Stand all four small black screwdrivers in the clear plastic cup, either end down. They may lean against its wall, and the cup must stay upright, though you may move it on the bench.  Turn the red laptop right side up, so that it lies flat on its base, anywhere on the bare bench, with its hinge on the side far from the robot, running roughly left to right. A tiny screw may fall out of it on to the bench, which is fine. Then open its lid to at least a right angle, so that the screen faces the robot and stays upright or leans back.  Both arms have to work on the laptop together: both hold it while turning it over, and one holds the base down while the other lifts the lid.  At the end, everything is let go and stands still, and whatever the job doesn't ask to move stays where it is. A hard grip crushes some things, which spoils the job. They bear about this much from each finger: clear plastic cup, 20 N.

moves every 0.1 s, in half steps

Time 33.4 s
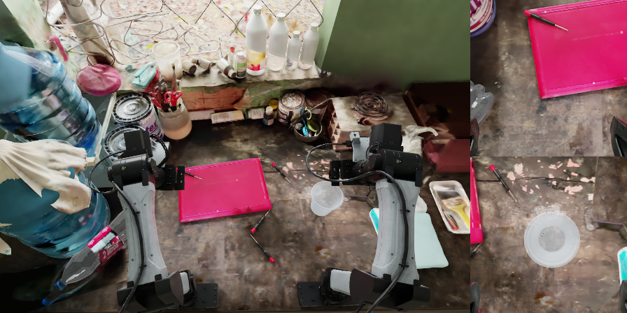C556 R579671351496590544600504501098 L444674350500590543600500500098

R478520495500508500460
R458542492498514500460
R445552485500522502460
R465530486502524500477
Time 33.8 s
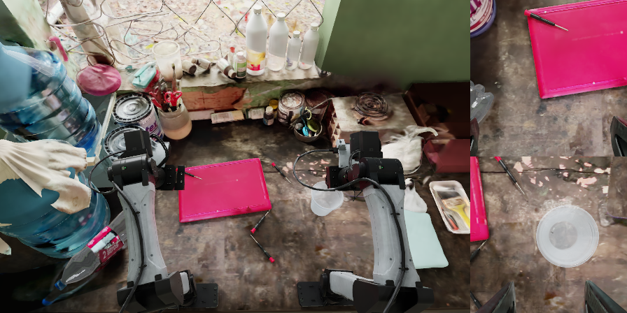C556 R571679350496591542600504500044 L444674350500590543600500500098

R469530484502530500488
R463536490504532500500
R451548485502534500500
R471532488504530500500
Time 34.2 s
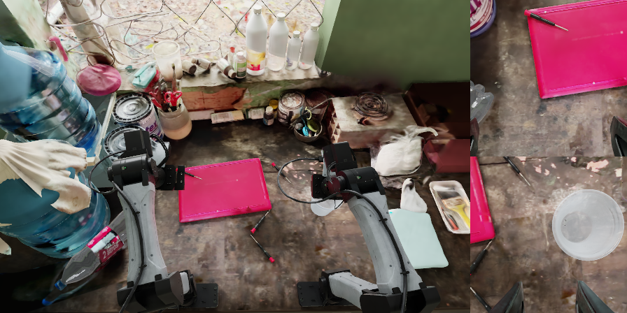C556 R563687348500592540600503491037 L444674350500590543600500500098

R473530490504534500500
R466534492506534500500
R453546489506534500500
R470532492506532500500
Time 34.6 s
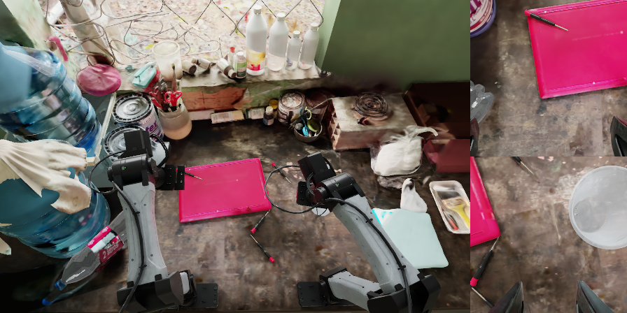C556 R555695345505592539598502481037 L444674350500590543600500500098

R470532494506534500500
R462538498506534500500
R450552493502534500500
R468538496504530500500
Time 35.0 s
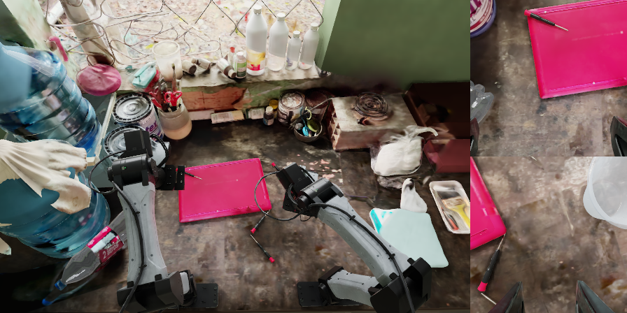C556 R547703343510592537596501471037 L444674350500590543600500500098

R468536498506532500500
R460540498506532500500
R448554493504532498500
R464540496504528500500
